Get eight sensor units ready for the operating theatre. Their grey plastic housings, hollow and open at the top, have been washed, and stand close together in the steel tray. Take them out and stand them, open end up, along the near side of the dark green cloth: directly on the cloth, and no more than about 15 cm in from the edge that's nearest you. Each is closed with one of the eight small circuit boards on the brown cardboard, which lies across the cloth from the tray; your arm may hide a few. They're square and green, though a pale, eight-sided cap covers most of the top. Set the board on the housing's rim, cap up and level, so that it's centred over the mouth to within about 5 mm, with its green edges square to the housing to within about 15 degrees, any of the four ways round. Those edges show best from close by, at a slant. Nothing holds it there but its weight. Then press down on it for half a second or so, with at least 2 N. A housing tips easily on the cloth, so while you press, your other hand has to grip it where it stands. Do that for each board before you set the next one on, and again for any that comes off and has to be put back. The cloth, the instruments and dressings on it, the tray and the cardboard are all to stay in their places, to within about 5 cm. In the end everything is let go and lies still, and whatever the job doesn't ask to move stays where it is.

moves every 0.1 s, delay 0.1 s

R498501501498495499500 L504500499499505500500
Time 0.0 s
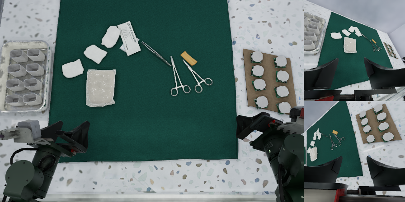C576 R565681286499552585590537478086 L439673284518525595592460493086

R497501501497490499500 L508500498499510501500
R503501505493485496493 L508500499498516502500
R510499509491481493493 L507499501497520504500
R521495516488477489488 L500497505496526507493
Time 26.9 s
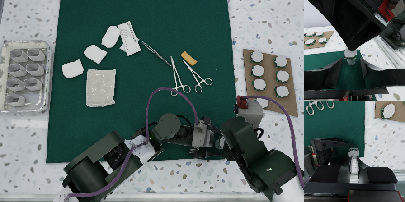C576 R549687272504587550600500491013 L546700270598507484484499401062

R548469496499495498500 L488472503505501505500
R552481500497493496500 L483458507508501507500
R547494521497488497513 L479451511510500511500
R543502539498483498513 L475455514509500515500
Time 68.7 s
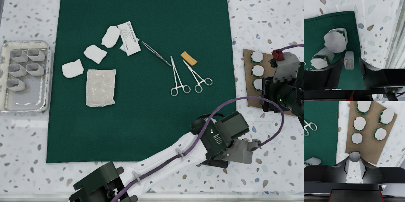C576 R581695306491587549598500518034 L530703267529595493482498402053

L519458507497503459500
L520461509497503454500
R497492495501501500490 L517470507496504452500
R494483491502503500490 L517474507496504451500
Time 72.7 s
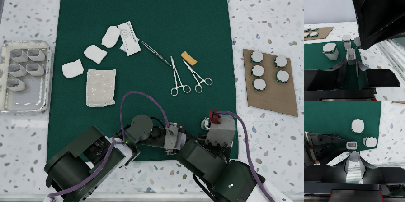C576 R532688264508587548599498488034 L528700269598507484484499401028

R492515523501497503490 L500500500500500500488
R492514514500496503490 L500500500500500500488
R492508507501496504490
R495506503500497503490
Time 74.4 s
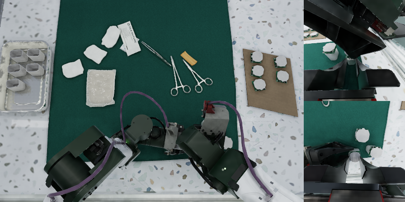C576 R530693270505587549600499490034 L528700269598507484484499401028

R500500500500500500511
R500500500
hold
hold
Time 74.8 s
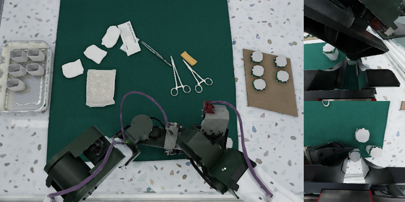C576 R530693270505587549600499490046 L528700269598507484484499401028

R500489500
R500478500
R500473502
R499468506
R499474505
R501483502
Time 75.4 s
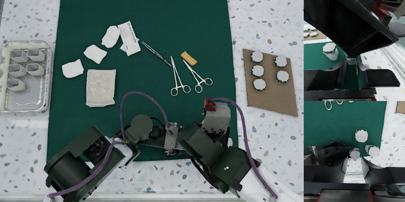C576 R530689271506587549599499490046 L528700269598507484484499401028

R500489500
R498491500
R497494502501500502467
R496497503502500502467
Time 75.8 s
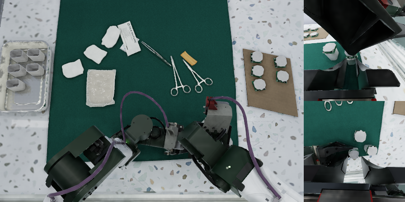C576 R531688271507588548599498490041 L528700269598507484484499401028

R496501503502500502476
R496506503
R498509501
R498511501
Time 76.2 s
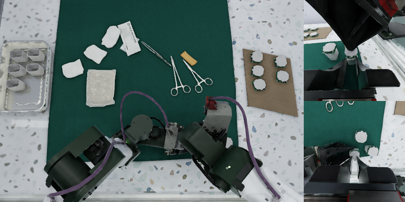C576 R530689271506587549599499490013 L528700269598507484484499401028

R498510501
R497509502
R498509501
R499508500500500500500
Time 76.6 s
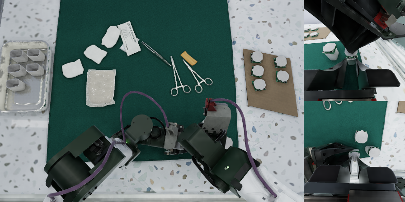C576 R530691271505587549599500490013 L528700269598507484484499401028

R499507500
R499507500
R499507500
R499507500
R499507500
R499506500
R499506500
R499507500
R499506500
R499506500
R499506499
R499507499
R499506500
R499506500
R499506499
R499498500
R499489500
R501475499501500501500 L500500500500500500537
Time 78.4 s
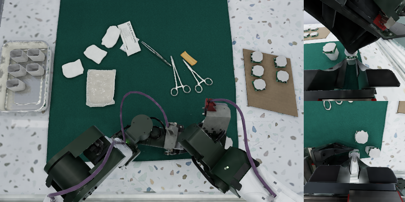C576 R530692271505587549600500490013 L528700269598507484484499401028

R503461498501499502500 L500500500500500500537
R518453496502498502500 L498492501502500500531
R534450493502497501500 L496484502504501501500
R551467499500494498504 L491477503505501503500
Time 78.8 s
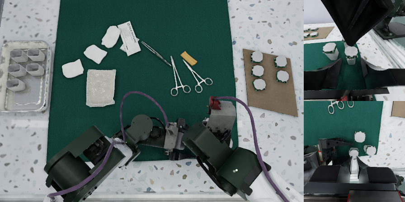C576 R533683271504586551600502490013 L528701269598508484484499401063

R557482507498491496500 L486468506507500505500
R553500527497488495513 L482464508508500508500
R545513541497484495510 L478469507507500513500
R537518556498480497518 L476480505504501518500
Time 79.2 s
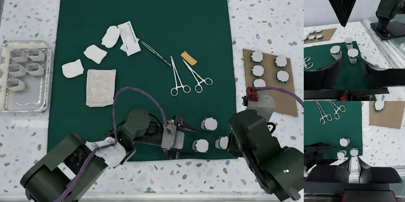C576 R552677276505586551599500489022 L525692271598512485484504401063

R533519566500478500511 L475489502501501521500
R529516572502477503518 L477491504500501524500
R526508579506476505511 L477489506501500524500
R525506582509479505514 L472484509503499526500
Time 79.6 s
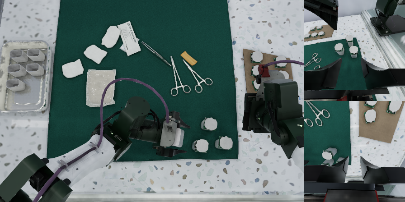C576 R567687291502590543600498500043 L519686272595529484483504402063

R527509579510482503507 L465482509503499528500
R524514566508487502506 L446485513503497528500
R521516556507490501500 L430489516503496527500
R514510543506493501500 L413498518501495524495
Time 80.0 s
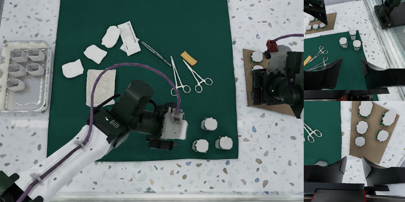C576 R577695310495590544599500511053 L510681278586549488484504401063

R510505534506495501500 L408502518500495522495
R504497525506497501500 L409500518500496518494
R500492519506497501500 L411497517501497516500
R498490516506498501500 L414492518502497515500
